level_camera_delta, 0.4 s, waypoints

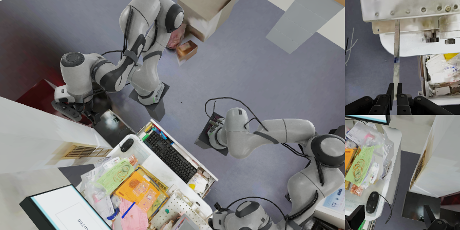R -419 773 167, -27 88 -40, -86 -4 50, 88. L 279 1052 -306, -1 100 -2, -68 1 73, 9. Camera 1169, 0 97 24, 100 0 0

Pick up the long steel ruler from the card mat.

L512494516508502493491
